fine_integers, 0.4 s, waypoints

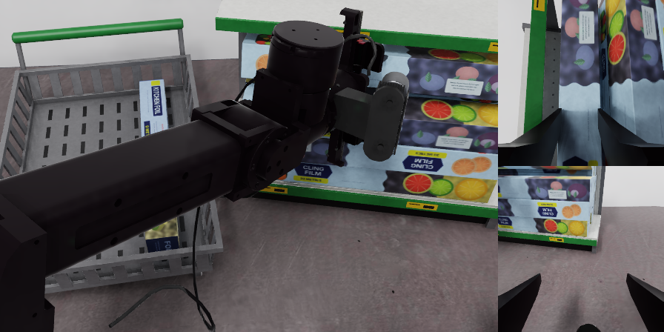R 240 -314 111, 97 -4 -26, -4 -100 -1, 92. L 485 -173 229, 69 -69 -22, -24 6 -97, 36. Camera -48 18 617, 71 -6 -70, -8 -100 0
24022,-31386,11077,24797,-583,19014,9160,48533,-17271,22897,-9596,19533,-16519,3638

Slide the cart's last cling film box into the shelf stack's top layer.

24022,-31384,11078,24793,-581,19026,9160,48079,-17216,21287,-10836,20579,-15911,0
